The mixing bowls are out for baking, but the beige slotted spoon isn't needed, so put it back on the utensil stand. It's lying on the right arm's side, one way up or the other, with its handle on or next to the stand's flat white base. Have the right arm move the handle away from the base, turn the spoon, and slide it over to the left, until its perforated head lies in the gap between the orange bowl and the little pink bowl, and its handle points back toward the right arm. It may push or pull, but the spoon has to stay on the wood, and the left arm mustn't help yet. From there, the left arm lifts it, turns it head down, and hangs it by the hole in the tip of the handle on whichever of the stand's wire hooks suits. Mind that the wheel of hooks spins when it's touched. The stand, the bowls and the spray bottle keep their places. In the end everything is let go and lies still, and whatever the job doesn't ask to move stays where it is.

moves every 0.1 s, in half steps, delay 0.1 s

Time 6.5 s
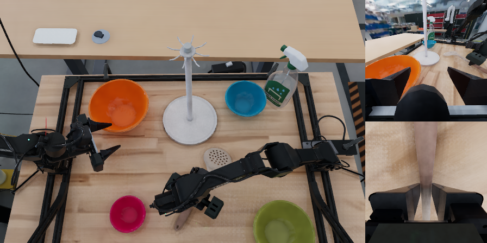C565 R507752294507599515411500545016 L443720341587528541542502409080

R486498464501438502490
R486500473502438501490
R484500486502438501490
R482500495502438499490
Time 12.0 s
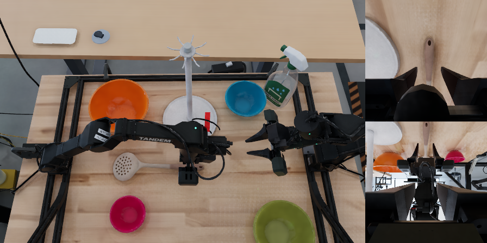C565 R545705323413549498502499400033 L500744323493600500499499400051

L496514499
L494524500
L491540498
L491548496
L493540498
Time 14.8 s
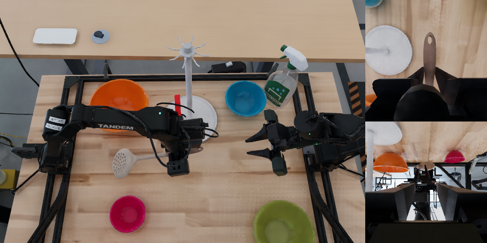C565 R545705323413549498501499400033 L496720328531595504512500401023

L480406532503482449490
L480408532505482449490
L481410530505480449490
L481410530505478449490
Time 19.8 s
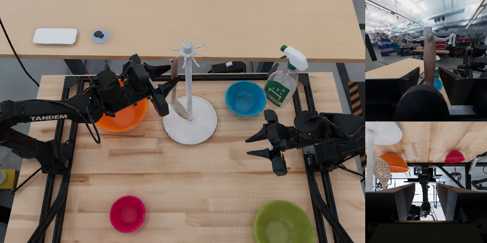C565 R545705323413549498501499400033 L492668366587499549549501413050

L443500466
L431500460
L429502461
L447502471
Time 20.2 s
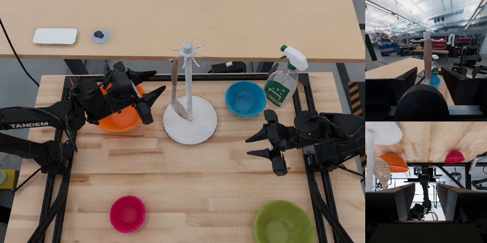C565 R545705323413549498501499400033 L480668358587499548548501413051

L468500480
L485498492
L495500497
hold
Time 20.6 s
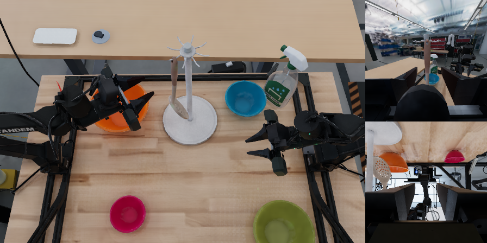C565 R545705323413549498501499400033 L476668356587499548548501413051

hold
hold
hold
hold
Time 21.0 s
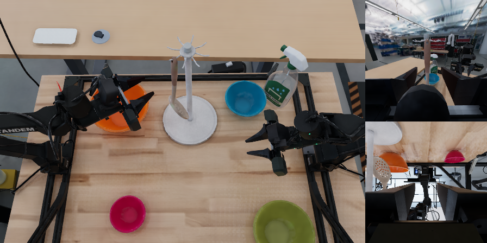C565 R545705323413549498501499400033 L476668356587499548548501413051

hold
hold
hold
hold
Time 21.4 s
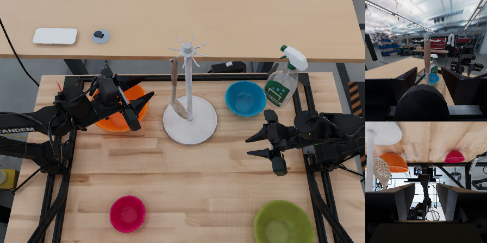C565 R545705323413549498501499400033 L476668356587499548548501413051

hold
hold
hold
hold
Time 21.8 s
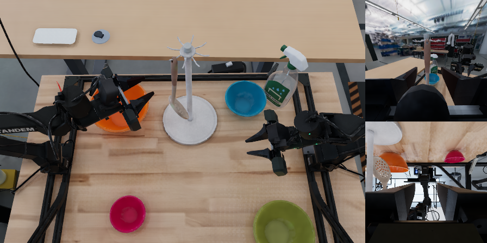C565 R545705323413549498501499400033 L476668356587499548548501413051

done
